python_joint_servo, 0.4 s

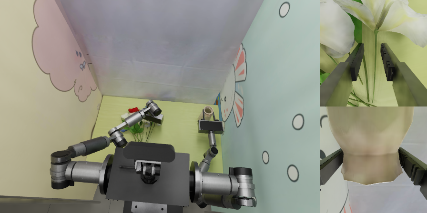R joints 94 -114 -54 -85 73 32 77, 524 -345 188, 99 3 -17, -3 100 1, 62. L joints -127 -119 132 -42 -10 87 -34, 439 47 51, -5 -5 -100, -25 -97 6, 22. Camera -89 -34 1335, 48 3 -88, 8 -100 1
right.servo_j([1.645, -1.993, -0.940, -1.479, 1.281, 0.563, 1.343])
right.gripper.move(0.062)
left.servo_j([-2.217, -2.080, 2.299, -0.725, -0.176, 1.515, -0.588])
left.gripper.move(0.022)

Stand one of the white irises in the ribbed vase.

right.gripper.move(0.021)
left.servo_j([-2.219, -2.087, 2.296, -0.663, -0.177, 1.457, -0.578])
left.gripper.move(0.014)
